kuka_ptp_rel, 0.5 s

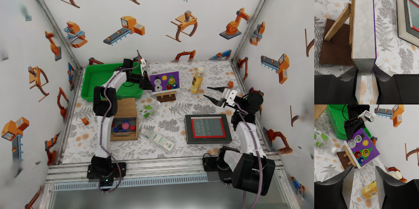R joints -18 53 29 42 -78 -18, 276 -224 277, 49 87 4, 70 -43 57, 36. L joints -14 139 117 -43 70 35, 462 39 97, -6 -95 -29, -88 -9 47, 17. Camera -193 27 950, 52 -1 -85, -5 -100 -2

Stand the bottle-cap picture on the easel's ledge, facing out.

R: PTP_REL {A1 0.00, A2 0.00, A3 0.08, A4 0.00, A5 0.00, A6 0.00}
R: GRIP(36.5)
L: PTP_REL {A1 -0.14, A2 -0.29, A3 -0.13, A4 0.06, A5 -0.11, A6 -0.30}
L: GRIP(0.0)
